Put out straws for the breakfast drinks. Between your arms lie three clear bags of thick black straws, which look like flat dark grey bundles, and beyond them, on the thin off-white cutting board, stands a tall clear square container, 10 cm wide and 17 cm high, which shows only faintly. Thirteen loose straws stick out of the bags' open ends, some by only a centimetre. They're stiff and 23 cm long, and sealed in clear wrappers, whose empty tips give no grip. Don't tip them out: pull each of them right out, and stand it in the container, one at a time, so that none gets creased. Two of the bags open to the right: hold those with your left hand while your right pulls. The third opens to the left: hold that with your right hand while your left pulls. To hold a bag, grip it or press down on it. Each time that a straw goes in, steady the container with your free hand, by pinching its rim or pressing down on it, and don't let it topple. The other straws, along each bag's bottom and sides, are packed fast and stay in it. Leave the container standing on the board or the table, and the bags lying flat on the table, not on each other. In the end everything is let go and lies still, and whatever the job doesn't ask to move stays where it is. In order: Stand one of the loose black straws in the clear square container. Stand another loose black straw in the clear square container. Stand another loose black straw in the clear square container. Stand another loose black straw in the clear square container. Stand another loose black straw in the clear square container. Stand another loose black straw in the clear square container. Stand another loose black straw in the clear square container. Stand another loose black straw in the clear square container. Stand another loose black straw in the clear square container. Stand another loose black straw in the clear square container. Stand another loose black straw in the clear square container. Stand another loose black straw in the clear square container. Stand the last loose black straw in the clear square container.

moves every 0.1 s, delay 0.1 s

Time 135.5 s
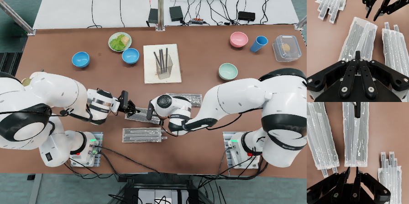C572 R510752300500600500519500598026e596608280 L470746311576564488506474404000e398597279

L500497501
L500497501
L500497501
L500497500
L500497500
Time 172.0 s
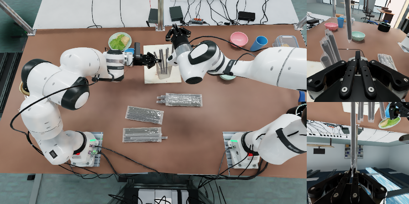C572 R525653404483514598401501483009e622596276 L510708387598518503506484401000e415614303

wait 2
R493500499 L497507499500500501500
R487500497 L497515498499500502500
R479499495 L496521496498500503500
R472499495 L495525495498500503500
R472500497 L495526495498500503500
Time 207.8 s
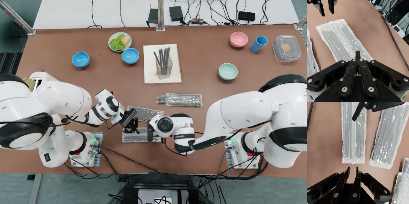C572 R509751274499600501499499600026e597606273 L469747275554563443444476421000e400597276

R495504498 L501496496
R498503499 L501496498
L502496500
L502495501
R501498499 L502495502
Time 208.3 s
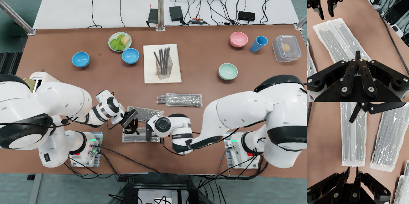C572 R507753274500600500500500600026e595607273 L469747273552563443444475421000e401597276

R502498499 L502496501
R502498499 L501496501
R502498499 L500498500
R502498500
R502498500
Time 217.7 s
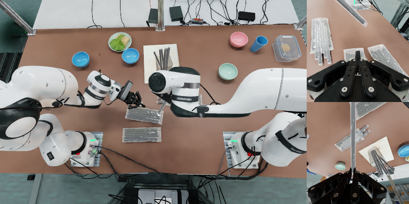C572 R531688342533583545418501557009e616596270 L481723314580547462463488408000e391595279

R491472536505482494492 L511490541498492494500
R492476533504483495492 L510491539498492495500
R492477533505483495492 L511491543498491495500
R494476534506483495492 L512489547498491494500
R494474536508482495492 L512487551497490493500
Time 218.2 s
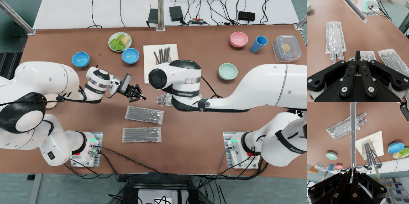C572 R527678356527576559409501541009e616597271 L483720327585542469471489405000e393596282

R496473537509482496492 L512487554497490493500
R499473537510482496492 L512487555497490493500
R502473537511482496492 L512488555498490493500
R505473536512482496492 L512488555498490493500
R509475534513482496492 L512488554498490493500
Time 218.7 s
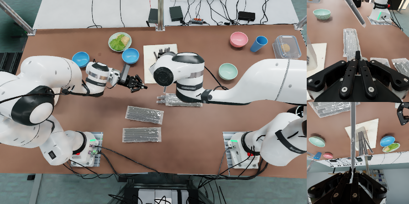C572 R522668373515564575402499521009e617597273 L486715344591536479482488402000e397599287

R512477533515482496492 L511488554497490493500
R514478533516483497492 L511487555497490494500
R516480532518484498492 L511487555498490494500
R518481532519486499492 L511487555498490493500
R519484530520487500492 L514488554498490493500
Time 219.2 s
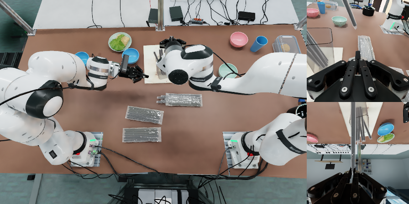C572 R522659390499543590400499499009e620596274 L488711362595530490494486401000e401602292

R520486529521488500492 L517489553498490493500
R520489525519490500492 L524492550499492493500
R518491520516492500492 L529494546500493494500
R514495511509495500492 L526497535500496495500
R509499503504497499492 L528500528500497496500
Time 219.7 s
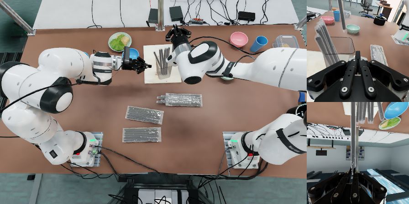C572 R526653403485516598401500485009e622596275 L494707377597523500504484401000e406606297

R507501498 L528500523500498496500
R506502496 L527499521500498496500
R506503496 L525499519500498496500
R506503496 L522500516501499497500
R507503496 L519500514501499497500
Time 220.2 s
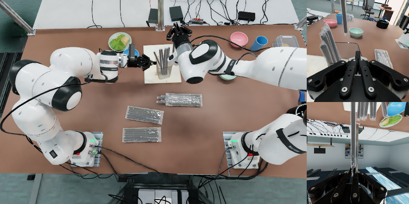C572 R526652404484513598401501484009e622596276 L502708383598521502505484401000e411610300

R506502496 L518499513
R506500497 L517499512
R505497497 L516499511
R504496497 L516499511
R502496497 L515499510
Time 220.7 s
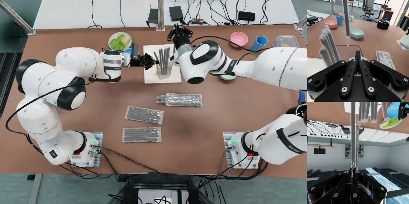C572 R528654404484514598401501483009e623596275 L506709385598520502505485401000e413612302

R501498498 L512499509
L510499508
L508499508
L508498508
L508498508
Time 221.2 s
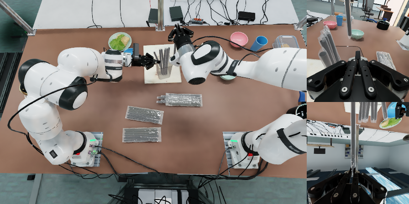C572 R528653403483514598401501483009e624595274 L507709385598519502505485401000e414613302

L507499506
L505501504
L503501502
hold
hold
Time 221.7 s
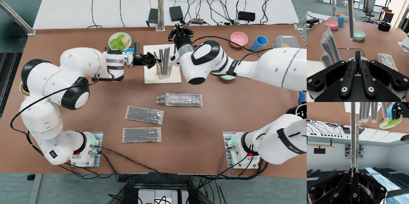C572 R528653403483514598401501483009e624595274 L509709387598518503506485401000e415614303

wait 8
R493500500 L497506498
R487500499 L496514497499500501500
R478499497 L495521496498500502500
R472498497 L494527495497500503500
R472501498 L494529495497500503500
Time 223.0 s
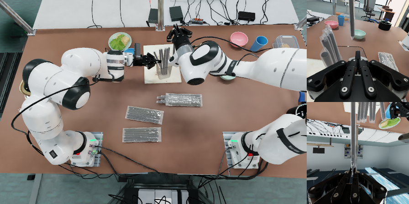C572 R525653402482514597402502482009e623596275 L509711387598520503506484401000e416615303

R474504498 L494529495497500503500
R481509499498502501492 L496521496
R487512500498503501492 L496515497
R493522500498503501492 L496515497
R496530500499503501492 L496515497
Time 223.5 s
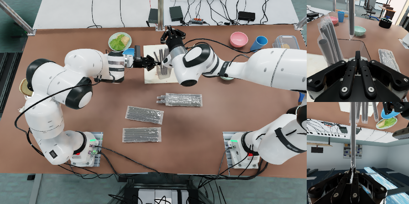C572 R518655402482513597402503481009e618597278 L508716386598521503507482402000e417616304

R497539499499502502492 L496515497
R497545498499502503492 L496515497
R497547497500501503492 L496515497
R498547496 L496515497
R498546495 L496515497
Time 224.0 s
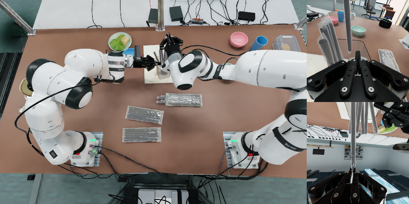C572 R518670403483516597402503483009e613600282 L508716386598521503507482402000e417616304

R499545495 L496515497
R499544495 L496515497
R499542495 L496515497
R499529495 L496515497
R499525496 L496515497
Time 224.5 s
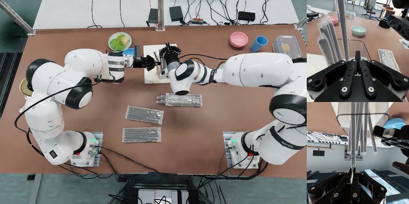C572 R518688403484516597401503483009e607605288 L508716386598521503507482402000e417616304

R498521496 L496515497
R498520496 L496515497
R498517496 L496515497
R498515496 L496515497
R498512496 L496515497
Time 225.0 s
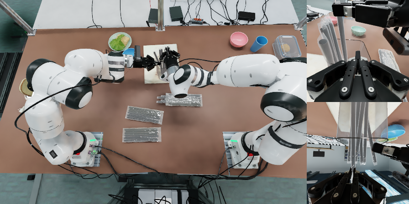C572 R518697402484516597401503483009e603608290 L508716386598521503507482402000e417616304

R498509496 L496515497
R498508497 L496515497
R498507497 L496515497
R498507497 L496515497
R497506497 L496515497
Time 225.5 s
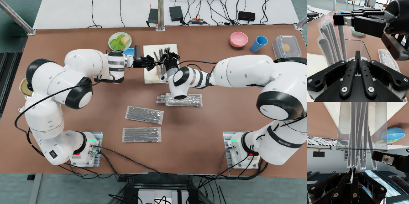C572 R518702402484516597401503483009e602609292 L508716386598521503507482402000e417616304

R497504497 L496515497
R497501497 L496515497
R497499498 L496515497
R497498498 L496515497
R497498498 L496515497
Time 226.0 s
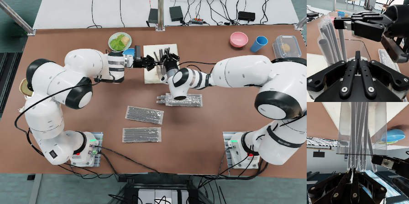C572 R518703402484516597401503483009e601610292 L508716386598521503507482402000e417616304

R497498498 L496515497
R498498498 L496515497
L496515497
L496515497
L496515497
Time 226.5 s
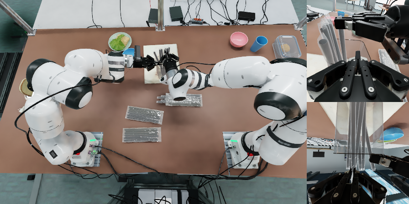C572 R517703401483514598401501483009e600610292 L508716386598521503507482402000e417616304

L496515497
L496515497
L496515497
L496515497
L496515497
R500500498500500500518 L496515497
R500500498500500500518 L496515497
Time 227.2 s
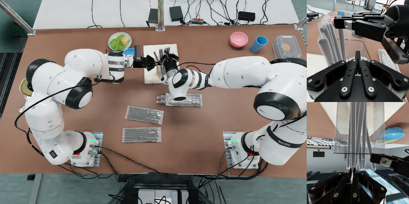C572 R517703402484514598401501483009e600610292 L508716386598521503507482402000e417616304

R501500497500500500518 L496515497
R501500496500500500508 L496515497
R504499486 L496515497
R507497476499501500500 L496515497
R512496471492504501500 L498505498501500501500
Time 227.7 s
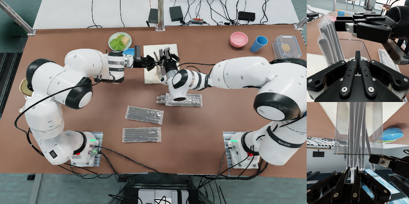C572 R517703400483514598402501483026e600610291 L508716386598521503507482402000e417616304

R517493469486506502500 L500495499502500499500
R523490469479509503500 L501481501503500498500
R526489469476510503500 L502468502504500496500
R527490469474511503500 L497464501505500496500
R527492469473511503500 L491463500505500495500
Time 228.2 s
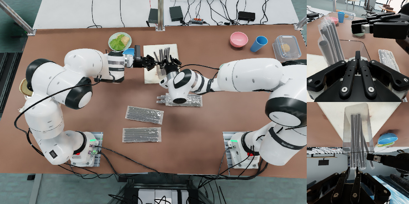C572 R521703391490532594401494492026e605605286 L508714387598521503507482402000e416616304

R527496470473510503500 L478469495504500496500
R525498470473510504500 L467477489503501497500
R524500470473510504500 L460482482502502499500
R522500470473510505500 L457483477502503500500
R521500470473509506500 L466482474502503503500
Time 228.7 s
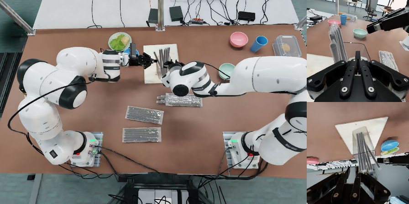C572 R529704382502561579401488511026e614600281 L501710388598520505509483402000e412612302

R520500470474509506500 L476481471501503506500
R519501471474509507500 L485482465500503512500
R518501471475509507500 L490483460499502517500
R516502472475509508500 L493484453499502520500
R515503473475509508500 L493484448499503521500
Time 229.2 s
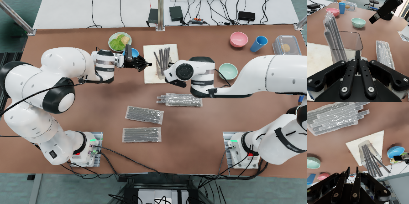C572 R536706372506584554405488530026e619597277 L493711380594535504510483402000e406605295

R515504474475510509500 L493487446500504521500
R516504474475510508500 L492490447500504521500
R515505475476510509500 L493495449500504521500
R515505475476510509500 L495498451501505521500
R514506477476510510500 L497502454501505521500
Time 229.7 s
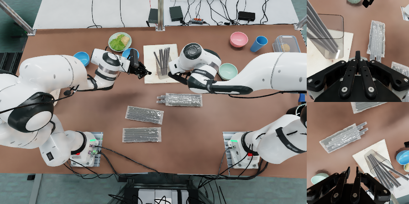C572 R541711363503597524413491548026e622596277 L492712364578562501513485402000e398598283

R513507478476510510500 L498504456501506521500
R512509479476510511500 L500508459501506521500
R510511480476509512500 L501510461502506521500
R508514482476509512482 L503514464502507521500
R506517484476510512482 L504516465502507521500
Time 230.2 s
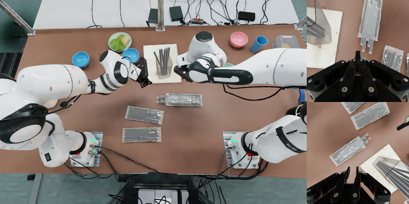C572 R548716355494600494422499563026e623597279 L492719350555583497511489401000e397596278

R504520486476510513474 L506520470502507521518
R502522487476510514489 L508526474503507521518
R501523489476509514492 L510531479503508520524
R500523491476509515500 L513534482503508520511
R498524493476509516500 L516536487503508519507
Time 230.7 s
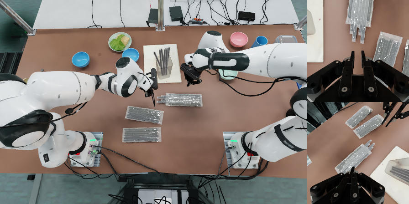C572 R553726347479591465431512572000e621599286 L493728338530595496506494400022e402598277

R496525496476509516500 L518536490503508519500
R494526500478509516500 L519536493503508518500
R492525503479509516500 L518535496503507518500
R489516506486506513500 L513524501503506513500
R486513503489504511500 L510519504502504510500
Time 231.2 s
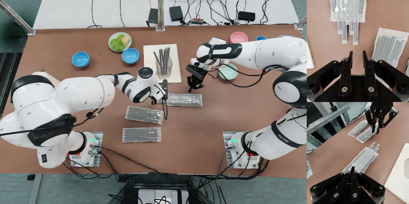C572 R557738341463574444437525574000e619606299 L499742331509600498498498400025e416604277

R483508500492503510500 L505513506502504508500
R482505497493502509500 L502509506502503507500
R483501500496502508500 L501504505502502506500
R484500501496502508500 L500503504501502504500
R483499502497502508500 L500503504501502503500
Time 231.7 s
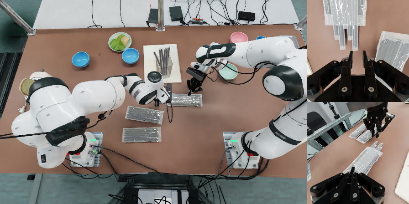C572 R557744338460566437438531572000e617611306 L501749331503600499496499400025e424609278

R483499502497502508500 L499504505501502503500
R483499502497502508500 L500504505501502503500
R484500502497502508500 L501505505501502502500
R484500503497502508500 L501505505
R484499504498503508500 L502504504
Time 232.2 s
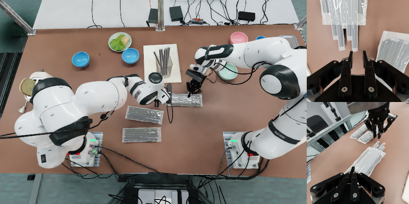C572 R556746335460563434438534571000e616613307 L501751331501600499496499400025e425610278

R484497506499503508500 L502502504
R484495508500503508500 L503500504
R485493509500502508500 L503498504
R485493509500502508500 L504497504
R485493509500502508500 L504497504
R486493509500503508500 L503497503
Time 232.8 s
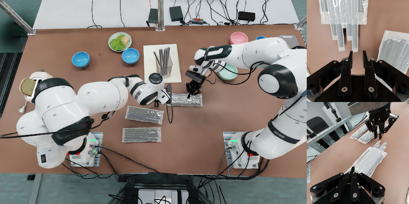C572 R555747334459562433437534570000e616614309 L500753331500600499496499400025e426611278

R489495508500502506500 L502498503
R494497506500501504500 L501499502
R496499503
R498500500
L498500500
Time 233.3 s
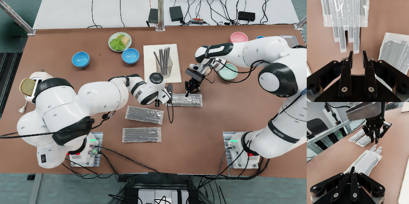C572 R552746337453559434437530572000e616615310 L502752332501600500495500400025e427611278

L498500500
L498499500
hold
hold
hold
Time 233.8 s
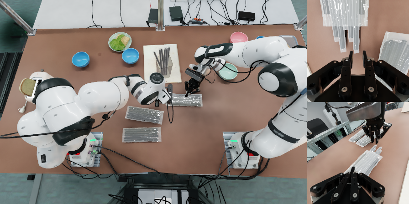C572 R552746337453559434437530571000e616615310 L501752332500600500494500400025e427611278

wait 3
R502505496499500499500 L500509500
R504511493497500498500 L500518500
R505514490497500498500 L502526500
R505516489496500497500 L505531501
R505515489496500497500 L513526500
R505514490497500498500 L519519499
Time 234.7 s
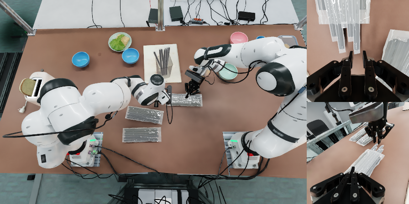C572 R553749335454558432437532571000e616616311 L500757332498600501493500400025e429614279

R504512491497500498500 L519511498499498497500
R504511492497500498500 L515506498499498497500
R504512493498500498500 L510504498499497497500
R505513493498500498500 L507503496498497497500
R505513494498501498500 L506503496498497497500
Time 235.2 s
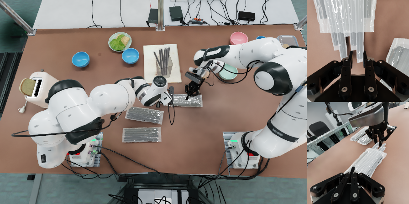C572 R553751333455556431437535569000e615618313 L503761333498600501492501400025e433617279

R505513494 L506503496498497498500
R505513495 L504503497499498498474
R505512495 L503503499500499498475
R505512495 L501502500500500499476
R505512495 L500501501500500499491
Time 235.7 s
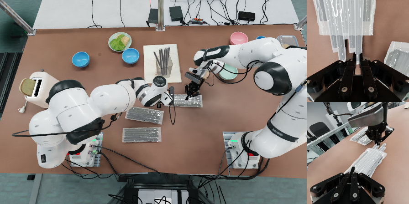C572 R553751332454555430437535569000e615618313 L504761332499600500494500400009e433617279

R505512496 L499501501500500500491
R505512496 L499500501500500500491
R507512494 L495489499
R509512492 L491478497
R509512492 L480479494
R509512493 L468480491
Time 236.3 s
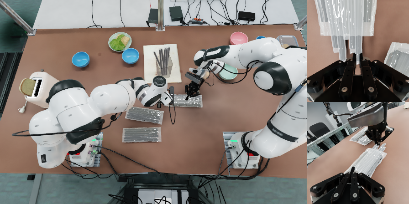C572 R553751332454555430437535569000e615618313 L505760332500600500495500400009e433617279

R509512493 L453484487
R509512494 L444488485
R509512494 L440489486
R509512494 L439489488
R509512494 L440488490
